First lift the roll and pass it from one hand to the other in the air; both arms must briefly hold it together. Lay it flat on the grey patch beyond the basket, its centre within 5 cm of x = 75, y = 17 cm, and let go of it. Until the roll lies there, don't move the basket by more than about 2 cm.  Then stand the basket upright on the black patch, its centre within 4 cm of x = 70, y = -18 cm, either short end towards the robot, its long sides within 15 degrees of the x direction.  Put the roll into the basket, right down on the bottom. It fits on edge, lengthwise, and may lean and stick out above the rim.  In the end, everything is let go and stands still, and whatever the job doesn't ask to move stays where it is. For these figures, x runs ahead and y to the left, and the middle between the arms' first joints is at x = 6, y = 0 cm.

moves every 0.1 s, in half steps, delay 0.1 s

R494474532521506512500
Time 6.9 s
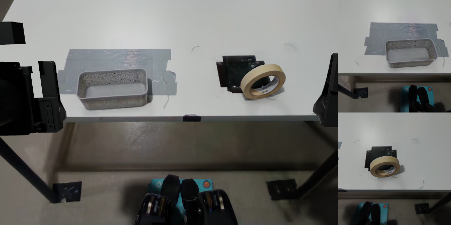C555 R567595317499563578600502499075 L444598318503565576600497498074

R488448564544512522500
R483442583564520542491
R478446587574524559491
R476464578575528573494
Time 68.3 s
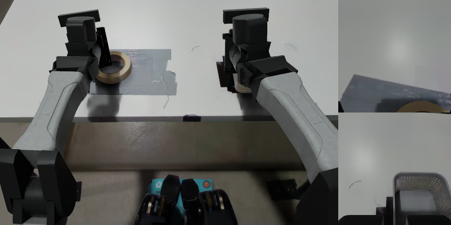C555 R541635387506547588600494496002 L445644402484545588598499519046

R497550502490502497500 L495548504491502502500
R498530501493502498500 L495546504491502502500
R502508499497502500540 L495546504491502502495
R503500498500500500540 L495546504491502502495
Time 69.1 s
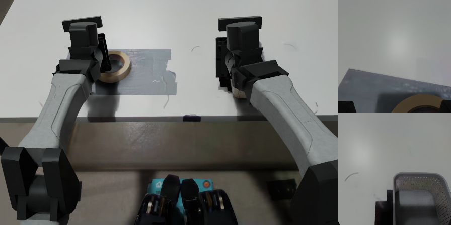C555 R540641388508550586600492496046 L444651403485548586598500517032

L497496500500500500495
L500496500500500500495
L501496502502500499494
L501496502503500500495
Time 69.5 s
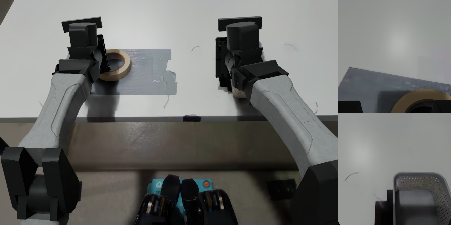C555 R541641388508550586600492495046 L444651402485549586599500517025

L501498502503500500494
L501498502500500500495
L501498502502500499495
R501496502 L501498502502500499507
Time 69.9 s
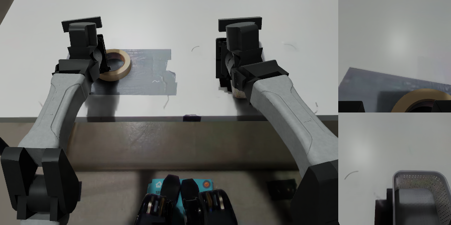C555 R541642387508551586600492496046 L444651402485549586599500517023

R501496502
R500496500
R498496501
R500496500
R500496500
R501496502
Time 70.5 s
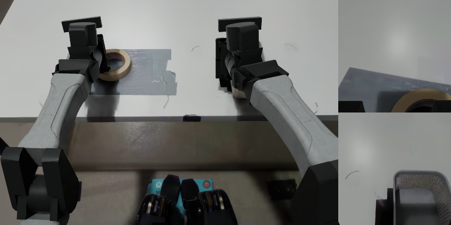C555 R540642387507551586600492496046 L444651402485549586599500517023

R500496500
R500496500
R498496501
R500496500
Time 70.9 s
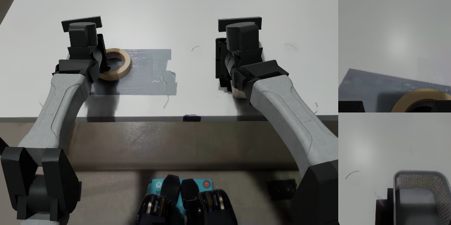C555 R540642387507551586600492496046 L444651403485548587599500517023

hold
hold
hold
R500496500
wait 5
R502484499504500499500 L500488497501500502500
R502472499506500501500 L500474497504500502500
R502444493511500502500 L502438493510500500500
R503418488515500504500 L504404492516502498500
R495400476514498512500 L524364489526506488500
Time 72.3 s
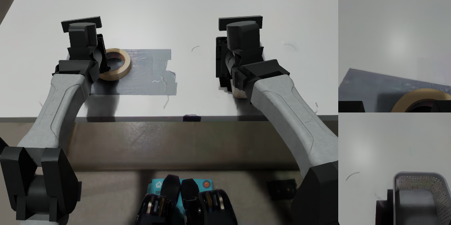C555 R540639387507550587600493496046 L444651402485548586598500517023

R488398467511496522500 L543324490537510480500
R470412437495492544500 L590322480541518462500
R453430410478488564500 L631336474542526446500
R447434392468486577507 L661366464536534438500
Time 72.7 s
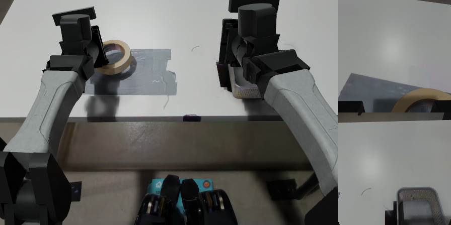C555 R537621380497545589600510499046 L449636397493542590598486514023

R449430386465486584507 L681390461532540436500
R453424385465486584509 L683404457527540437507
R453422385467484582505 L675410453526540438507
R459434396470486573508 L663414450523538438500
